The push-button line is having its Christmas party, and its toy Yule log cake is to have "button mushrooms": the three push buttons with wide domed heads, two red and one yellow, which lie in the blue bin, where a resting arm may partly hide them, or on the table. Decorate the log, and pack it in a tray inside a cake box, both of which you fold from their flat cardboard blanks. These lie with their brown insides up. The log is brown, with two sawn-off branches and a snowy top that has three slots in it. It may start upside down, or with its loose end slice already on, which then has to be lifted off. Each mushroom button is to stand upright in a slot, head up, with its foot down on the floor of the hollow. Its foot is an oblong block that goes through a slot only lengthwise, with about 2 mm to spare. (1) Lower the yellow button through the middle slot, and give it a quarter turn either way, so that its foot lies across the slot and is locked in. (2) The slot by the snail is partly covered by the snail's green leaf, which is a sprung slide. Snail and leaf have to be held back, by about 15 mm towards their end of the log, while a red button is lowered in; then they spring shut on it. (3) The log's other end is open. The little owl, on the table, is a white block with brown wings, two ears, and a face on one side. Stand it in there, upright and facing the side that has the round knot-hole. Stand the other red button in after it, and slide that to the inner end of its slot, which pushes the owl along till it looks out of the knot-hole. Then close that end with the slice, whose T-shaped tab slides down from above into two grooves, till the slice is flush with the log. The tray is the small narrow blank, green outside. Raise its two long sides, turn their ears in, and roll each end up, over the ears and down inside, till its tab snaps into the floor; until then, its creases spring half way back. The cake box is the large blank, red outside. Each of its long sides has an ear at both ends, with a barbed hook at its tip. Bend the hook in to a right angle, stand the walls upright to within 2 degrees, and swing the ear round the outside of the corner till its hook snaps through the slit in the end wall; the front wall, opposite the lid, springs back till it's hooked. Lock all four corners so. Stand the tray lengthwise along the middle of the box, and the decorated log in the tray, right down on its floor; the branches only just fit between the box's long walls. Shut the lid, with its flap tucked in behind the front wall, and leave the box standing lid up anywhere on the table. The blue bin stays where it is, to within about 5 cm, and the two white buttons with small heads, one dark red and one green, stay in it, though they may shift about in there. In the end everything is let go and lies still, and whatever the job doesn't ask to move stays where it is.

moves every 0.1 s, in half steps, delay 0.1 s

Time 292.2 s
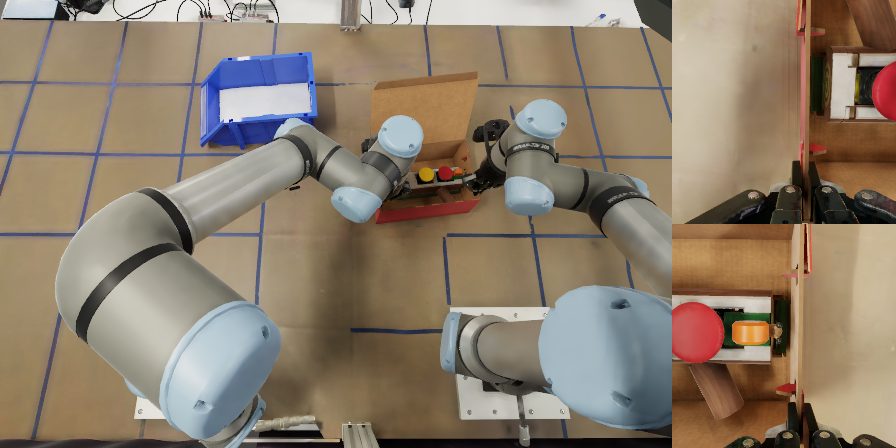C572 R587719344500600500599500515006 L524719336500600500599500514006

R500500500500500500514 L502500499502500499514
R500500500500500500514 L502500499500500500514
R502484499 L499482498500500500510
R502470499 L498466496
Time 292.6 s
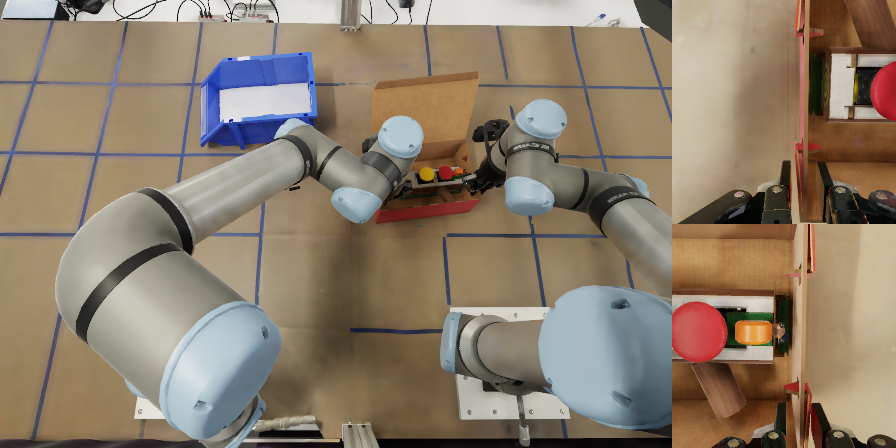C572 R586719344500600500599500515020 L524718336500600500599500514020

R500424500500494500500 L474444516500494500508
R501382502500488500500 L452426534500488500508
R498336505502472499500 L405438573500476500526
R497304506503458501500 L365454603500466500526
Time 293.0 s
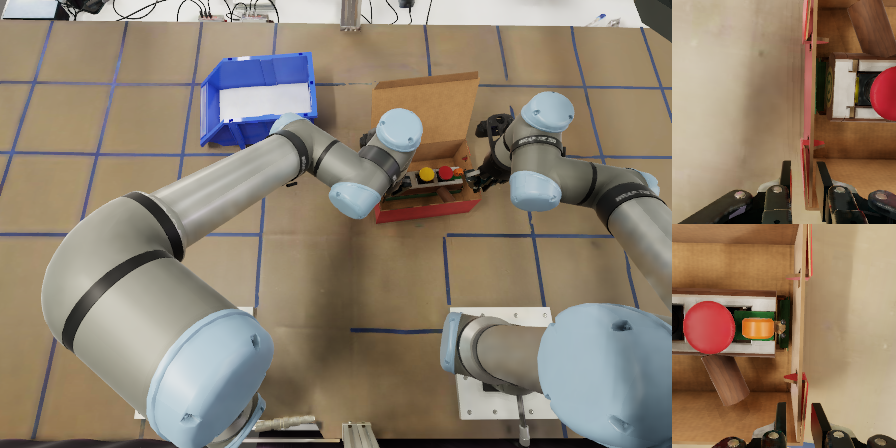C572 R586709344500600500598500518020 L521712338500600500599500517024

R491288514503446501500 L334474626500458500539
R487280518503438501500 L314486639500454500535
R472306537502428499500 L314494635500454500540
R460330557502418499500 L318498630500454500531
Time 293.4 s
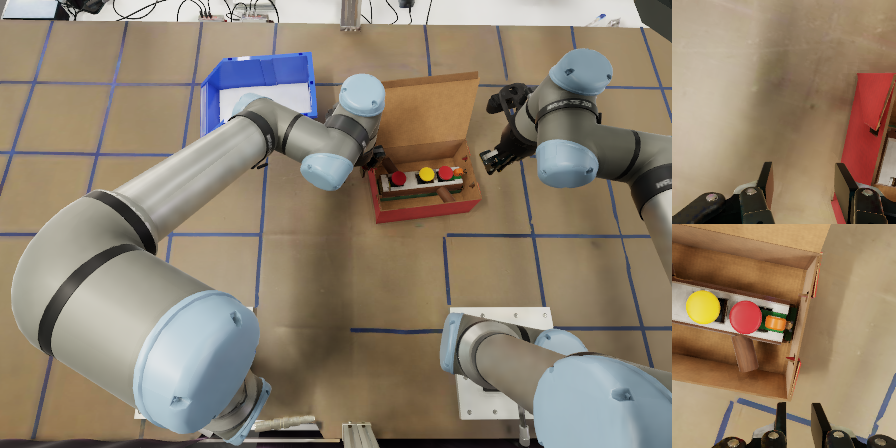C572 R585684346500600501592500539020 L501709354500600500594500534054

R441374585504408498500 L343500613500460500531
R427410609504398498500 L362500598500466500522
R414440629504392498500 L395500576500474500517
R406460643504388498500 L423502556498480501511
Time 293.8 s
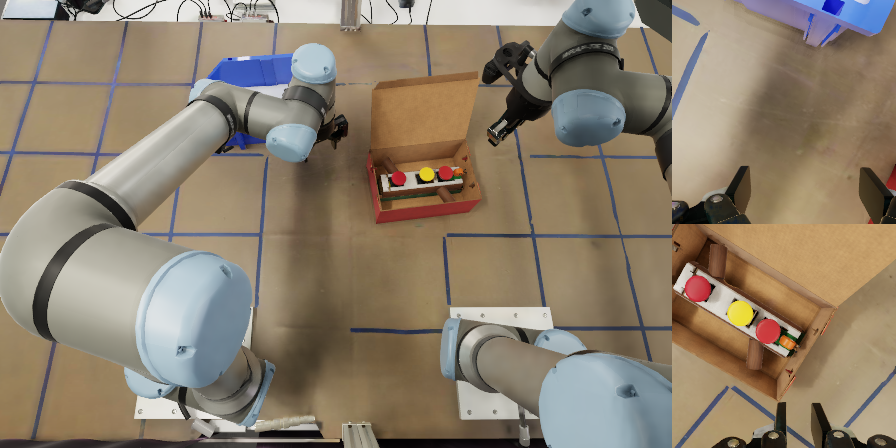C572 R578670357500600502570499571020 L483708367500600501587500549081

R402472652504388498505 L451502535498488501506
R399478655503388496505 L470502520498492501500
R403482646503394496508 L483502511
R409484636503402496508 L491502505
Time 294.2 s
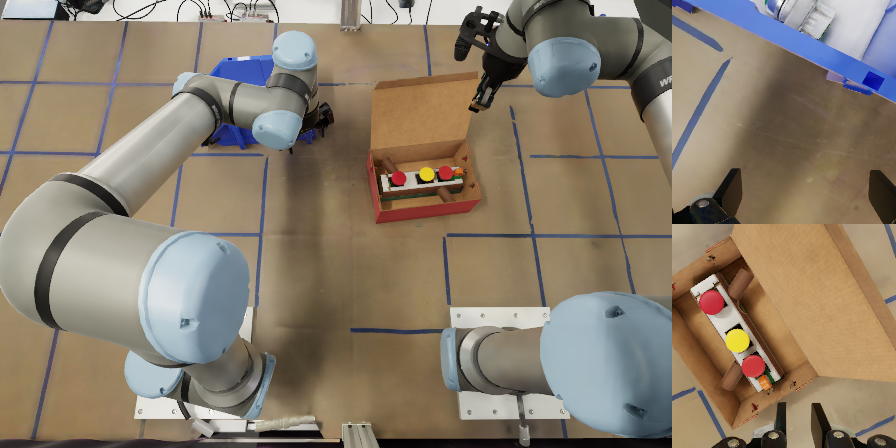C572 R567666375499600503530497595024 L477708371500600500585500553087

R424488617503416496505 L495502503
R435490600503428496505
R452492575504446498500
R464494555502460499500
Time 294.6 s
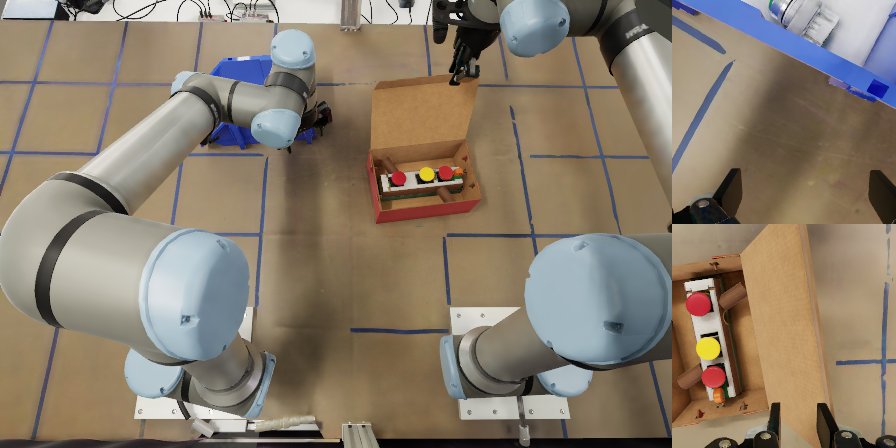C572 R558664389499600504497496600029 L477708371500600500584500554087

R476498535502474499500
R486500521500484500500
R492500511500492500500
R497500506
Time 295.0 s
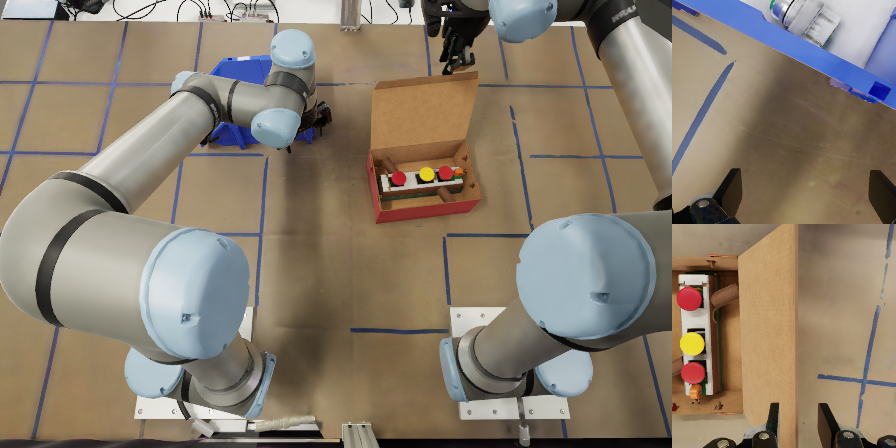C572 R555664393499600505486495599029 L477709371500600500584500554087

hold
hold
hold
hold
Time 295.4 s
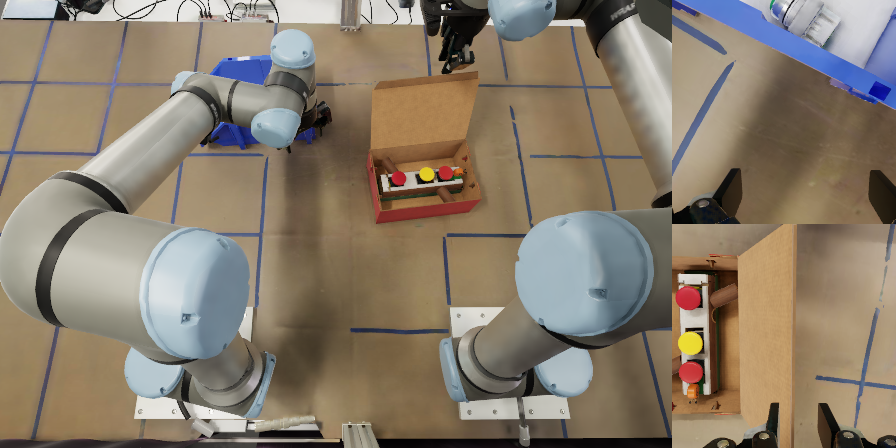C572 R555664393499600505485495599029 L477709371500600500584500554087

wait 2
R502510499
R504518500
R509536500
R512552501
R512558501
R508558502
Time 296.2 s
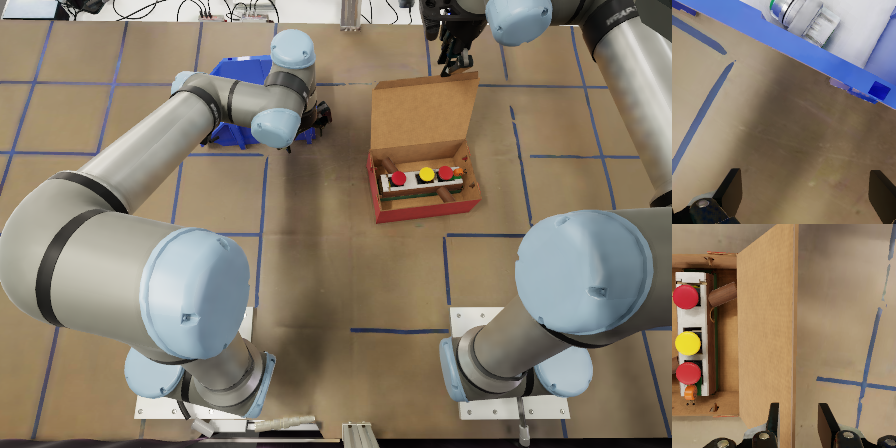C572 R556668393499600505485495599029 L477709371500600500584500554087

R505548502
R503538501
R503526501
R503516501
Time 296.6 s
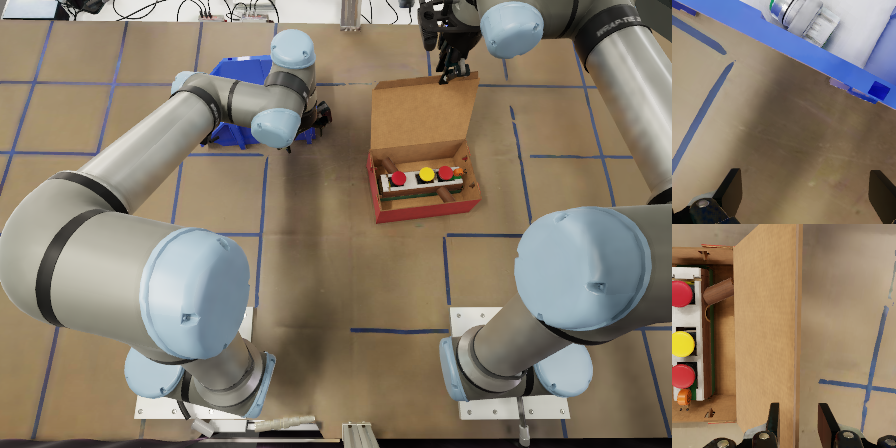C572 R556673393499600505485495599029 L477709371500600500584500554087

R502508499500502500471
R502504499500502500471
R502502499500502500471
hold
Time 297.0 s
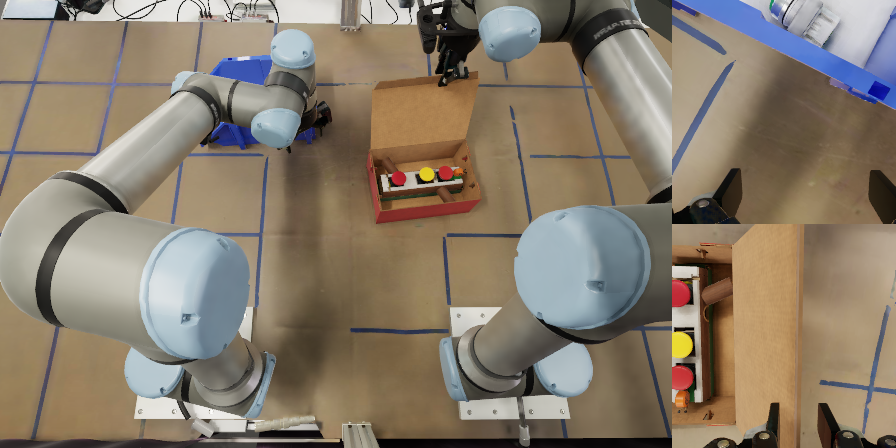C572 R556675393499600505486495599014 L477709371500600500584500554087

R502500499500500500486
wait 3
R501498497504500500497
R501498497512500501497
R501498497529500503497
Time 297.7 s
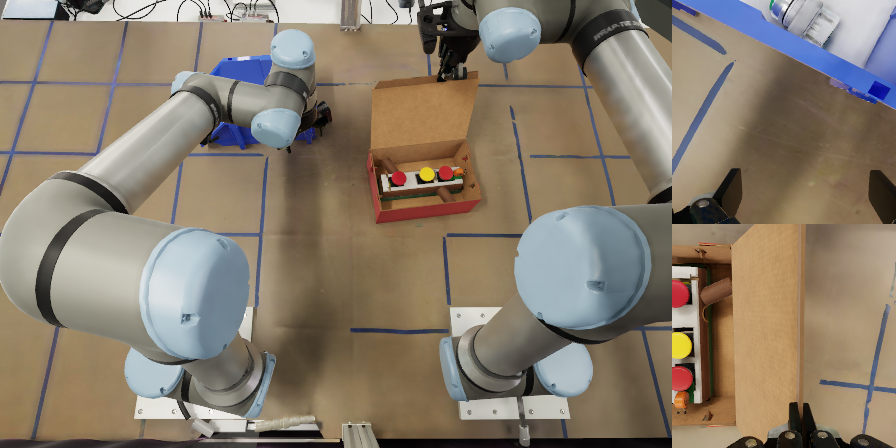C572 R556675394499600506486494599003 L477709371500600500584500554087

R500500496543500504497
R502500495556500507497
R501500493564500509497
R501500493568500509497
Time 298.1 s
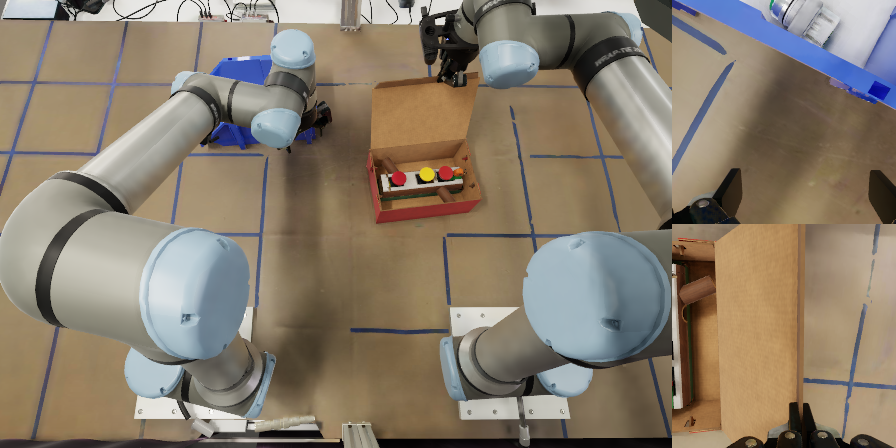C572 R556675393497597524487476596003 L477709371500600500584500554087

R502500490573498509497
R502500490574498511497
R502500490575498510497
R502500490575500510497
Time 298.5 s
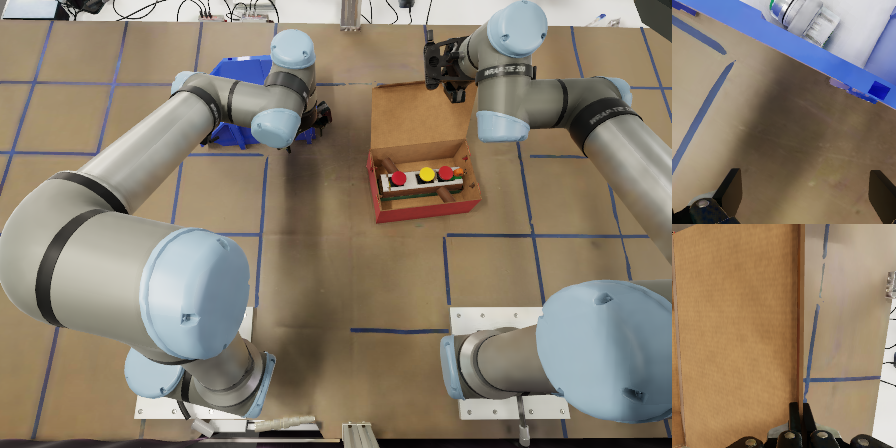C572 R556675393493585552488448584003 L477709371500600500584500554087

R502502490575500510497
R502502490575500510497
R501502488574500511497
R500502491574500511497
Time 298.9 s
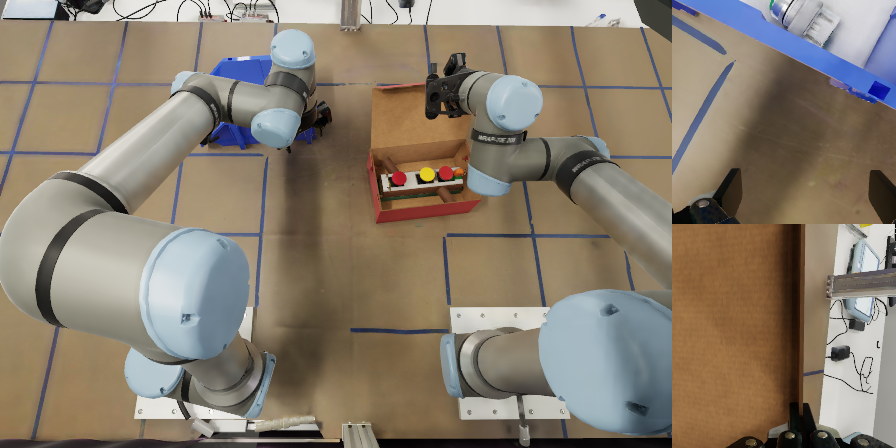C572 R557676393489564576491423564003 L477709371500600500584500554087

R500502491574500511497
R500502491573500509497
R500504491571500510497
R500502491563500507497
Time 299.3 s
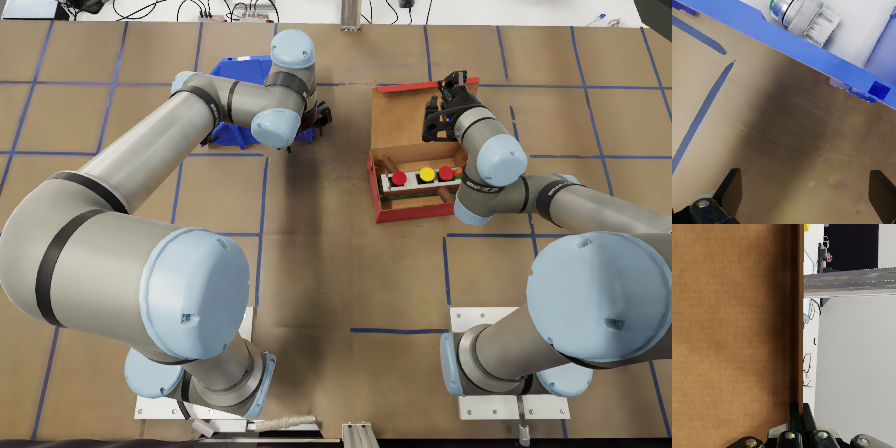C572 R557676392487538592495408538003 L477709371500600500584500554087

R498502492556500507497
R499502494544500506497
R497502495534498505497
R498502496522498502497
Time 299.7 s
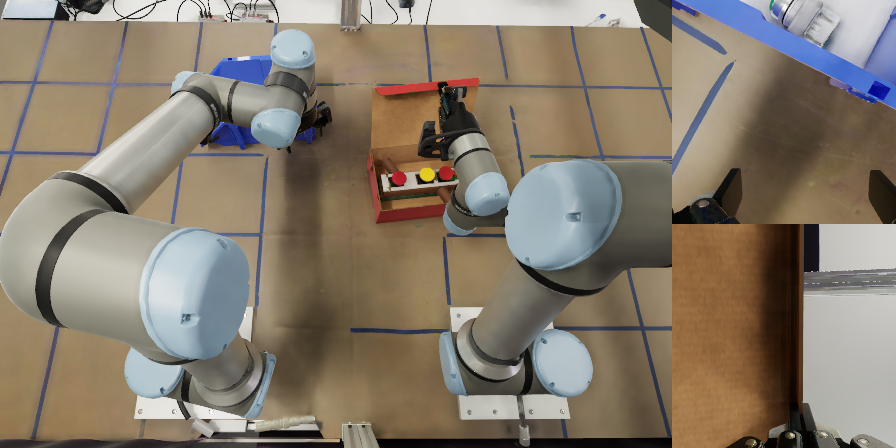C572 R557676392487517598498401516003 L477709371500600500584500554087

R499502498512498501497
hold
hold
hold
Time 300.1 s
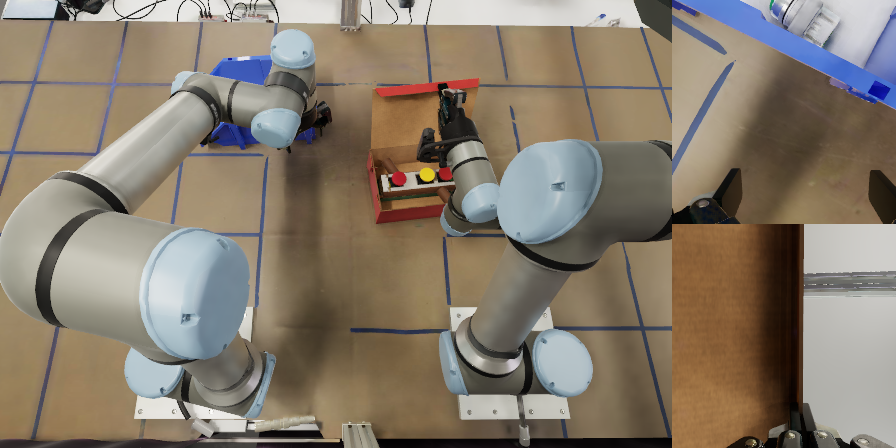C572 R557677391486511598498401511003 L477709371500600500584500554087

hold
hold
hold
hold
R498500501500500500514
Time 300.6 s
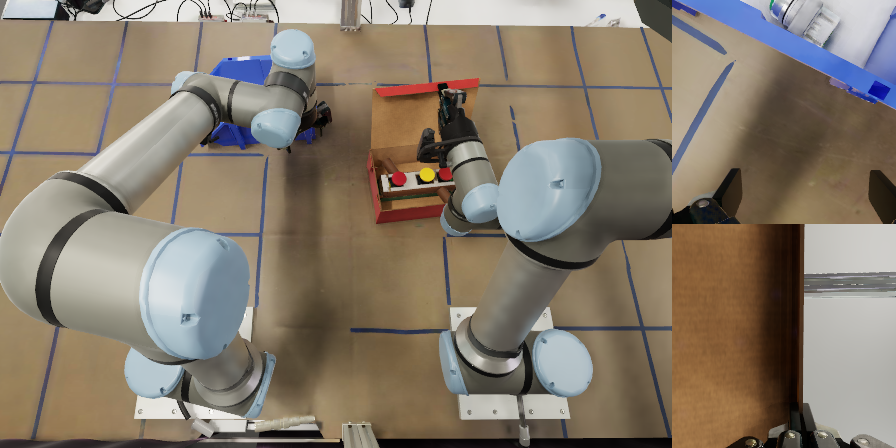C572 R557677391486511598498401511003 L477709371500600500584500554087

R498500501500500500513
R498500501500500500513
R498500501500500500513
R500498491
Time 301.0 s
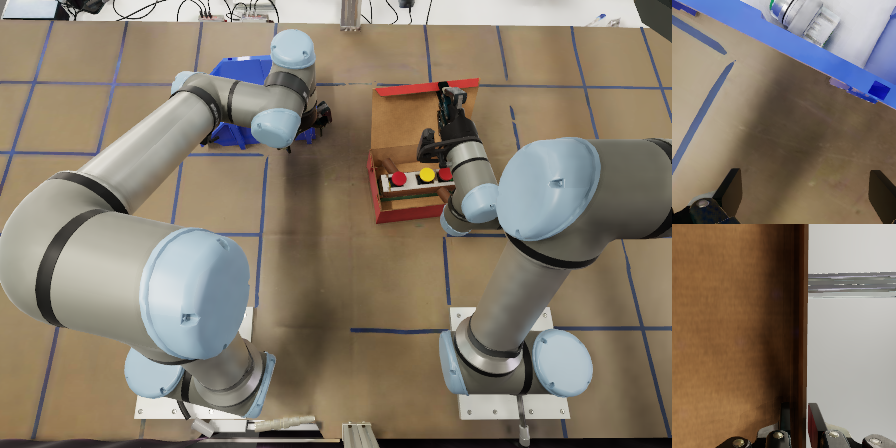C572 R557677391486511598498401511017 L477709371500600500584500554087

R502496483
R505478466
R508460451
R505434463486500499500
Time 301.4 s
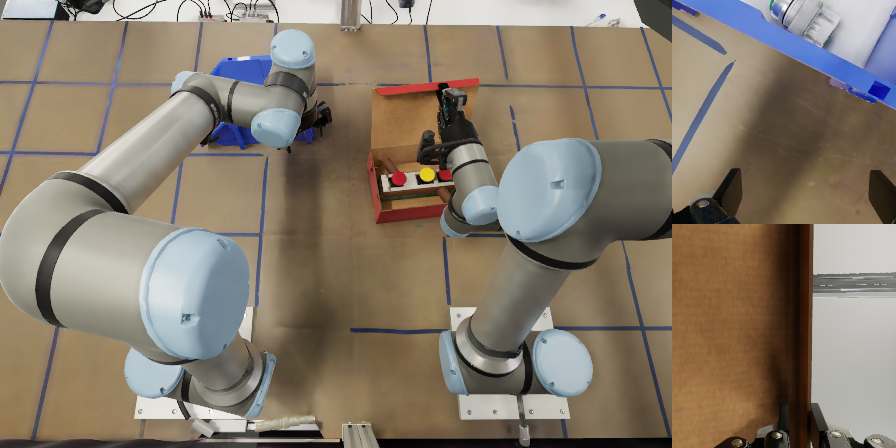C572 R557676389486511598498401511017 L477709371500600500584500554087

R503416480471500497500
R500430500444500493494
R499450514424500488494
R496470522407500486490
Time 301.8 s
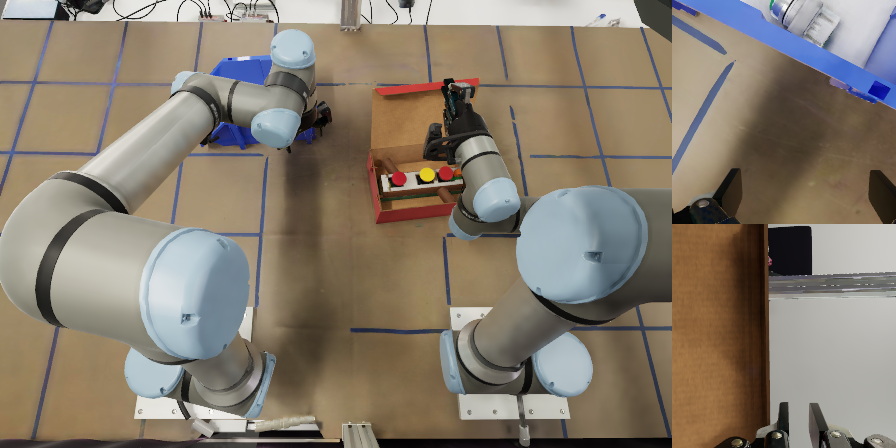C572 R557668388486525596497403525017 L477709371500600500584500554087

R495486525394500484490
R493494526384500482491
R493496526375500482492
R493498526368500482493
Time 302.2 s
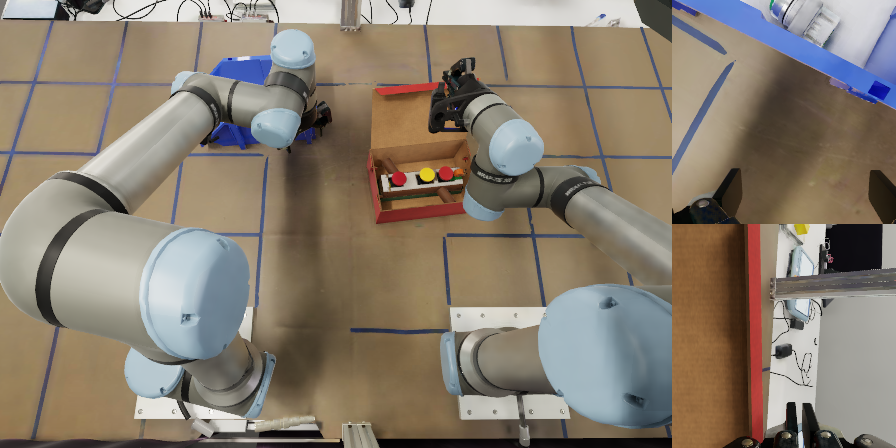C572 R557667392488556582492417555006 L477709371500600500584500554087

R494498523363500480493
R493500522355500479500
R493504522350500478500
R494508519346498478500
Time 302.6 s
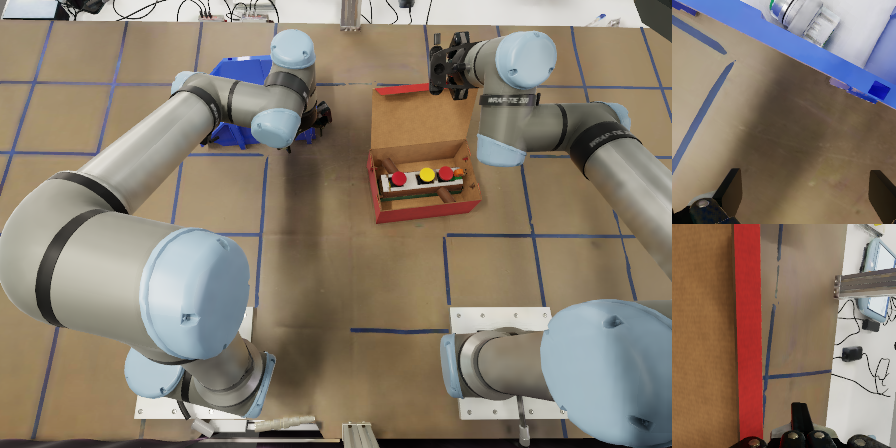C572 R556668397492584554489445583000 L477709371500600500584500554087

R494510519343498477500
R494510519340498476500
R494512519338498477500
R494516514341498478500
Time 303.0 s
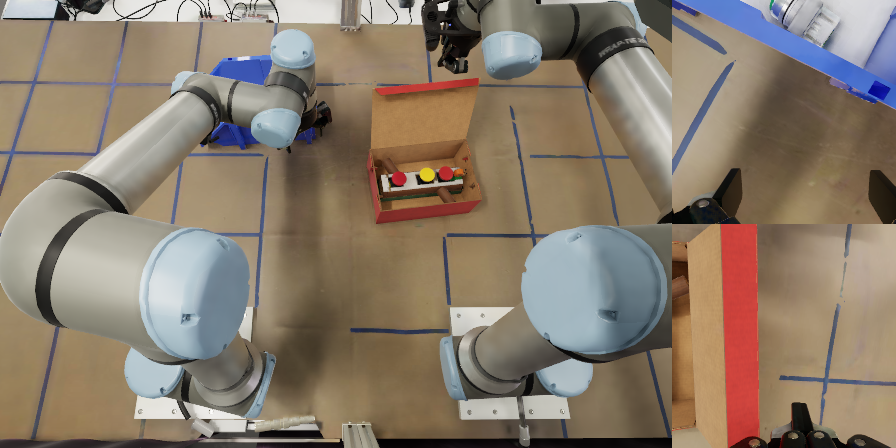C572 R556670401498599512486487598000 L477709371500600500584500554087

R494520510346498478500
R499538489370498481500
R502556470397500485500
R502566453421500488500
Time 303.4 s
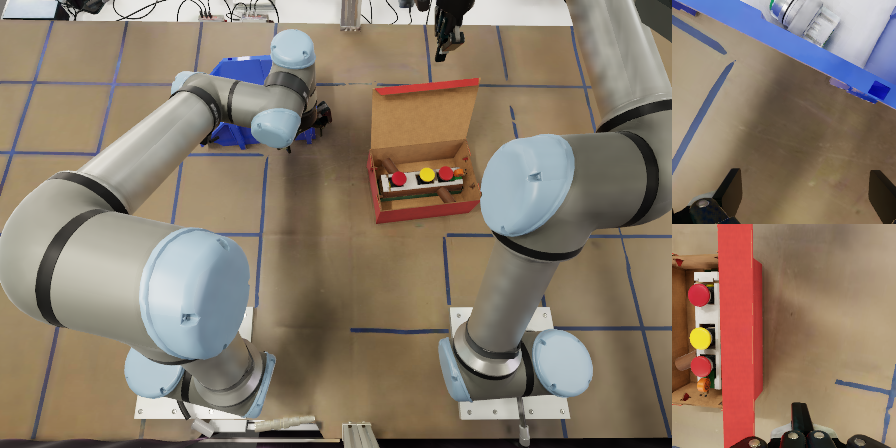C572 R555672403504595468487532594000 L477709371500600500584500554087

R504568448448500491500
R504554457470500495500
R504540469486500499500
R502526478493500499500
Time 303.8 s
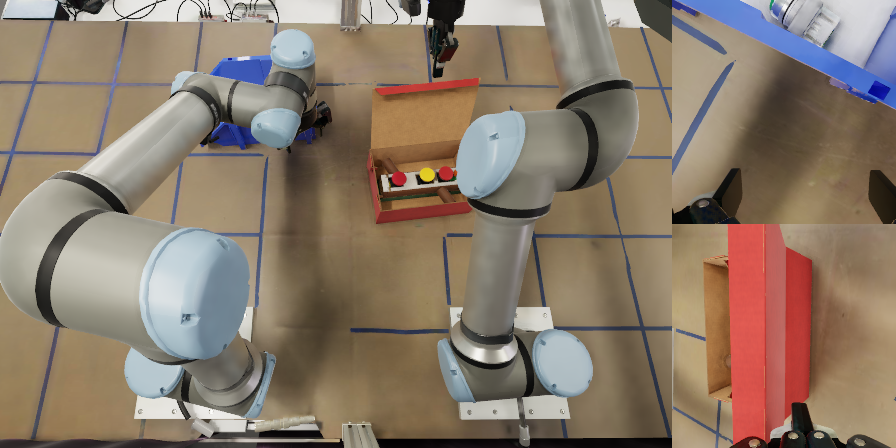C572 R556680398507585449488552585000 L477709371500600500584500554087

R502516487
R501504493
R500498496
R501496497
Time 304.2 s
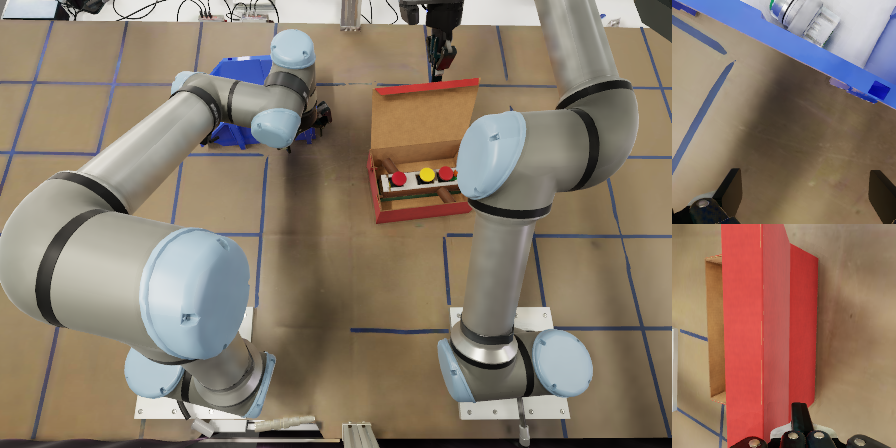C572 R556683397507585447488553584000 L477709371500600500584500554087

R501494497
R501496497
hold
hold
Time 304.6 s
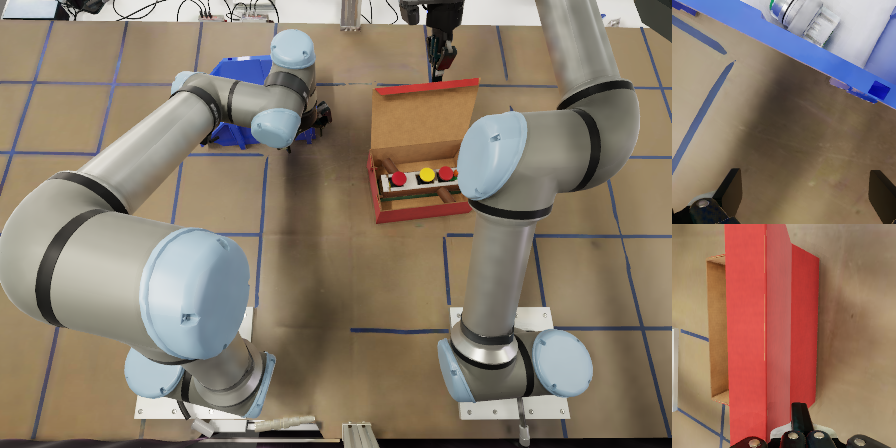C572 R556682396507585447488553584000 L477709371500600500584500554087

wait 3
R500498496
R502496490
R506484460504500500500
R510472434510500502500
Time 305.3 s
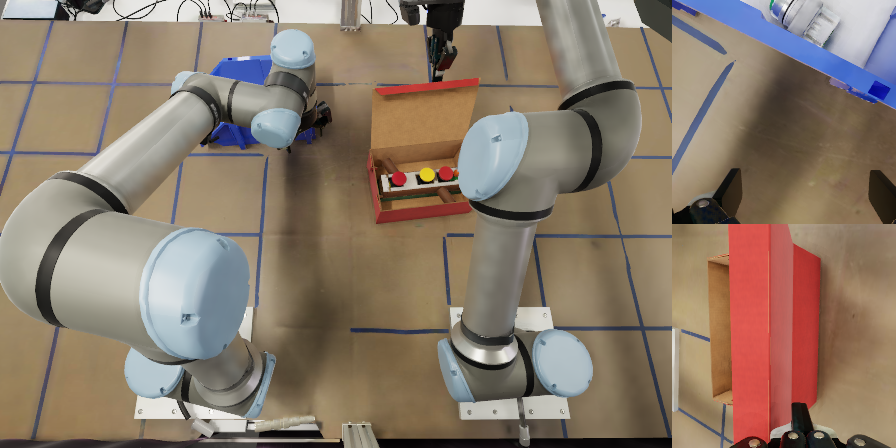C572 R556682395507585447488553584000 L477709371500600500584500554087

R515470399519500501500
R518470373527500504500
R521484355534500505500
R521496344537500505500
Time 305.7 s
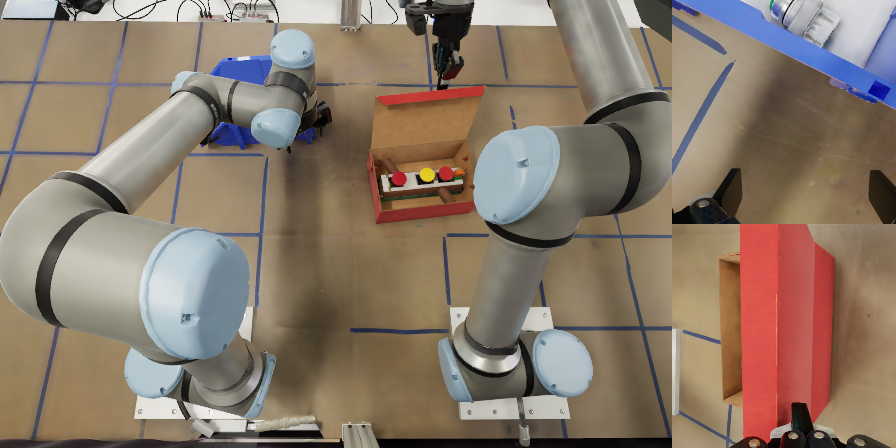C572 R558678383506589455488546588000 L477709371500600500584500554087

R522518341540500506500
R522538341540500506500
R521560348537500505500
R520578354534500505500
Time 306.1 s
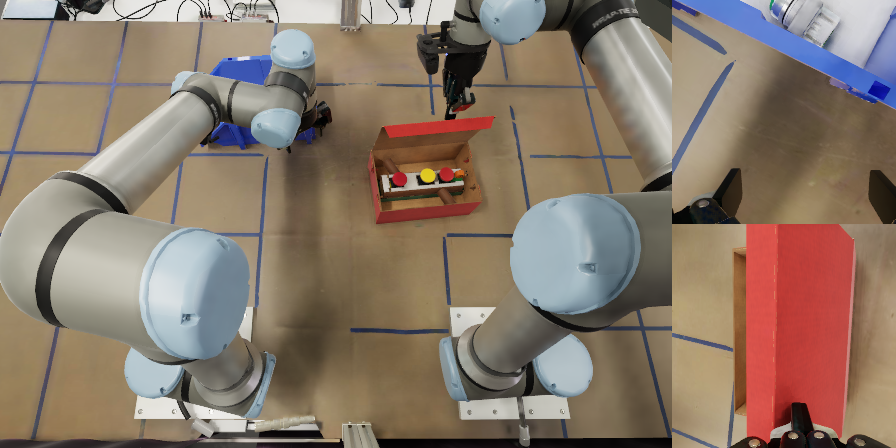C572 R561680365504595470487530594000 L477709371500600500584500554087

R518590371529500503500
R515598388524500503500
R511594410517500502500
R508588430514500501500
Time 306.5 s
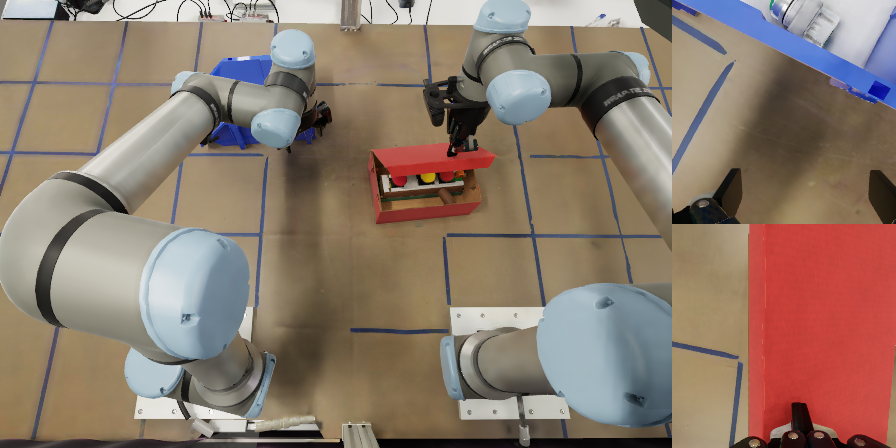C572 R563690350503598482486519597000 L477709371500600500584500554087

R506570452510500502500
R505554466507500501500
R502536478
R502522487
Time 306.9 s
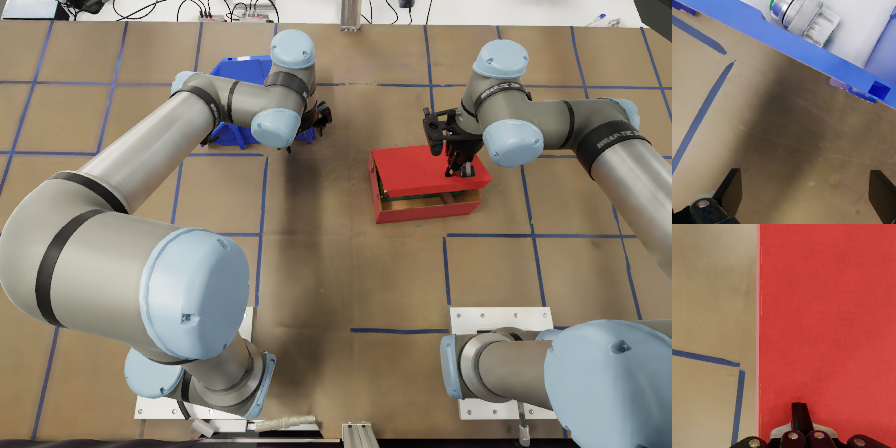C572 R563698344502599486486514598000 L477709371500600500584500554087

R501512493
R500506496
R501504497
hold
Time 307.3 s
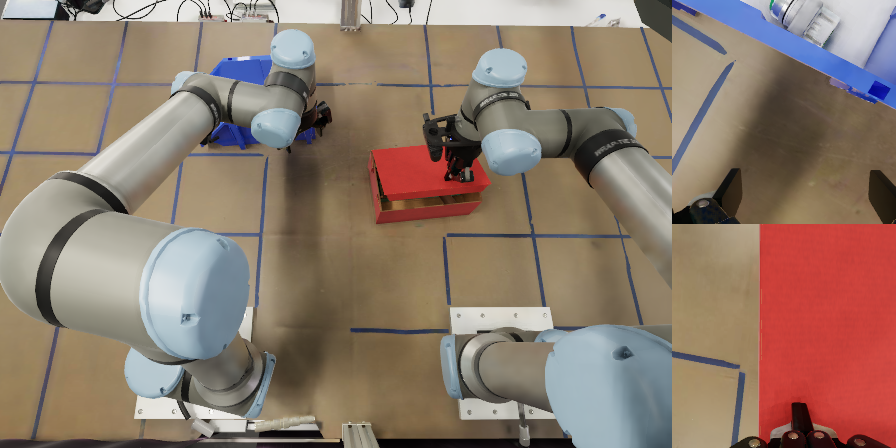C572 R563700344502599487486514598000 L477709371500600500584500554087

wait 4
R500510496
R500520491
R500520491501500502500
R500526491
R500528491503500501500
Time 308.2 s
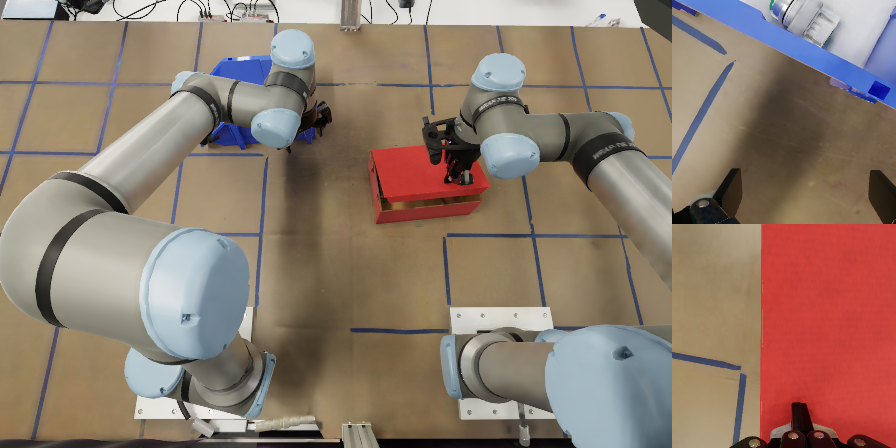C572 R564702342502599486486514598000 L477709371500600500584500554087

R501528493
R501528493504500500500
R502526495
R502526495
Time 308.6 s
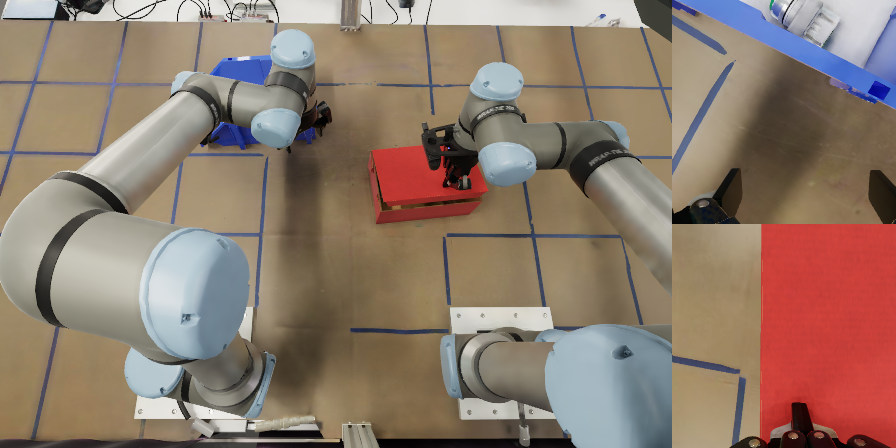C572 R564705341502599487486513598000 L477709371500600500584500554087

R500524496503500501500
R501522497
R501520497503500501500
R501520497
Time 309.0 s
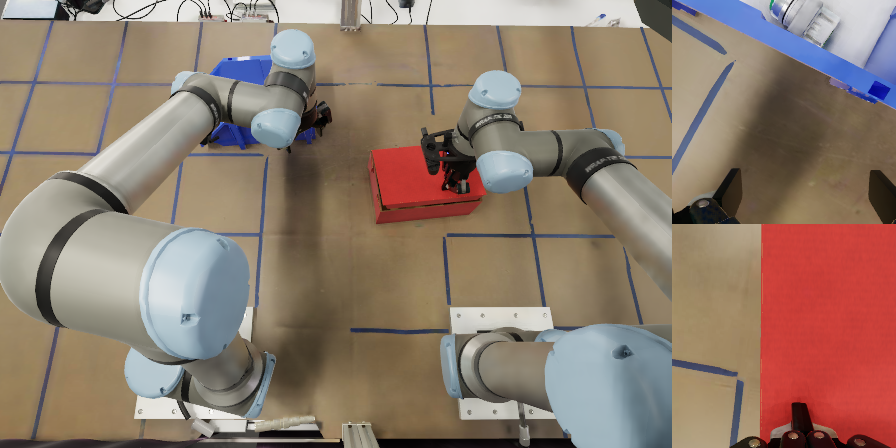C572 R564708341502599489486512598000 L477709371500600500584500554087

R501518497
R499516498
R499514498
R500512500503500501500
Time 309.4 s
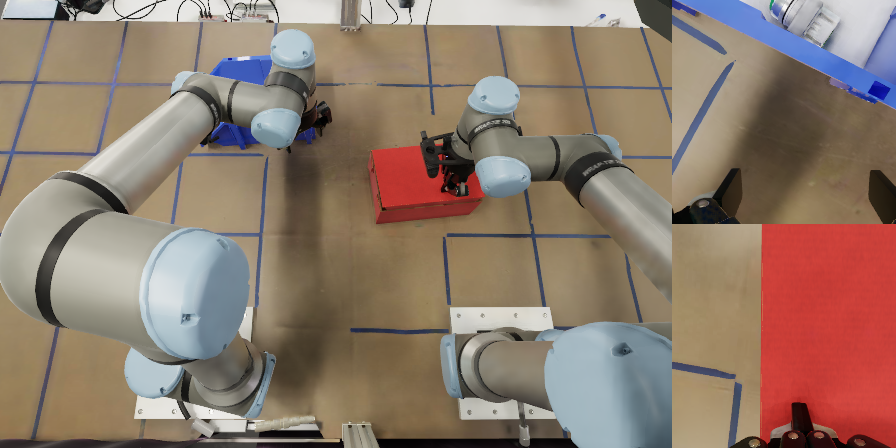C572 R564710341501599489486511598000 L477709371500600500584500554087

R500512500
R500510500
R500510500
R500510500
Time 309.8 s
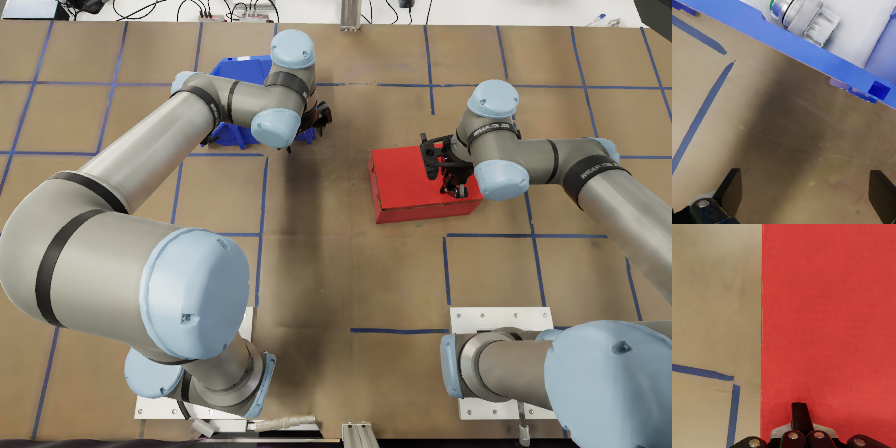C572 R564711340501600490486510599000 L477709371500600500584500554087

R500510500
R500510500
R500510500
R500508500
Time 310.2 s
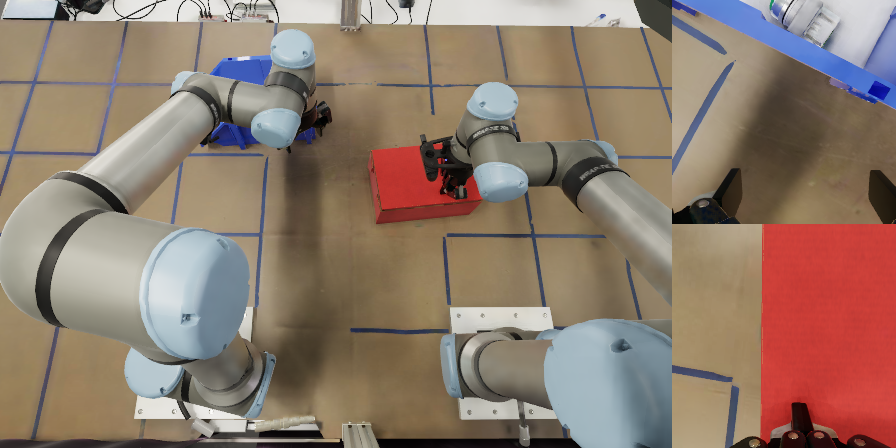C572 R564712340501600491486510599000 L477709371500600500584500554087

R500508500
R500508500
R500510500
R500508500
